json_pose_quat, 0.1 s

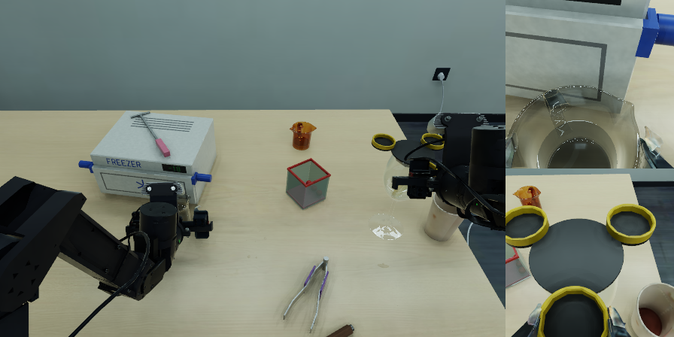R 413 -266 214, 87 0 -49, 0 -100 -2, 42. L 490 193 31, 93 1 -38, 1 -100 1, 81. Camera -34 30 605, 76 0 -65, -1 -100 0
{"right": {"position": [0.413, -0.266, 0.214], "rotation": [0.006, -0.864, 0.006, -0.504], "gripper": 0.042}, "left": {"position": [0.490, 0.193, 0.031], "rotation": [0.002, 0.830, 0.009, 0.558], "gripper": 0.081}}

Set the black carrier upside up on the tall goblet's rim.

{"right": {"position": [0.413, -0.267, 0.209], "rotation": [0.007, -0.865, 0.008, -0.501], "gripper": 0.000}, "left": {"position": [0.488, 0.192, 0.021], "rotation": [-0.001, 0.837, 0.000, 0.547], "gripper": 0.082}}
